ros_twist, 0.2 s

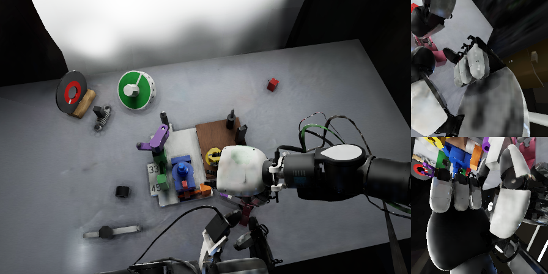R 346 -73 62, -46 26 -85, -50 -87 0, 20, tips 43 96 68, 46 50 73, 27 74 4, 40 74 -9, 51 73 -27. L 295 -80 55, 61 -25 -75, -46 -88 -8, 15, tips 36 -93 68, 35 -51 69, 12 -75 5, 24 -77 -10, 38 -77 -26. Camera 224 18 640, 42 -7 -90, -16 -99 0

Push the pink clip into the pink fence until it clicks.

right_twist: {linear: {x: 0.000, y: 0.000, z: 0.000}, angular: {x: 0.00, y: 0.00, z: 0.00}}
right_gripper: {position: 0.000}
right_thumb: {thumb_x: 0.000, thumb_y: 0.000, thumb_z: 0.000}
right_index: {index_x: 0.000, index_y: 0.000, index_z: 0.000}
right_middle: {middle_x: 0.000, middle_y: 0.000, middle_z: 0.000}
right_ring: {ring_x: 0.000, ring_y: 0.000, ring_z: 0.000}
right_little: {little_x: 0.000, little_y: 0.000, little_z: 0.000}
left_twist: {linear: {x: 0.000, y: -0.001, z: 0.009}, angular: {x: -0.05, y: 0.00, z: -0.05}}
left_gripper: {position: 0.000}
left_thumb: {thumb_x: 0.000, thumb_y: 0.000, thumb_z: 0.000}
left_index: {index_x: 0.000, index_y: 0.000, index_z: 0.000}
left_middle: {middle_x: 0.000, middle_y: 0.000, middle_z: 0.000}
left_ring: {ring_x: 0.000, ring_y: 0.000, ring_z: 0.000}
left_little: {little_x: 0.000, little_y: 0.000, little_z: 0.000}
